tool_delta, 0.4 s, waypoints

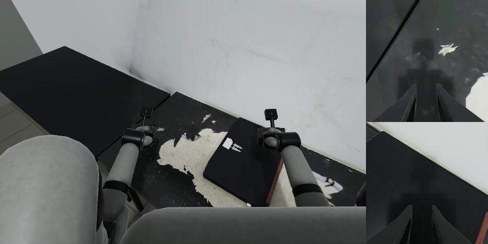R 361 627 511, 14 69 71, 99 -13 -7, 23. L -165 620 523, -1 69 72, 98 14 -12, 23. Base. Camera 708, 0 73 68, 100 1 0

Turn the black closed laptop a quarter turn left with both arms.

R484520493501495512477 L491547494486494505477
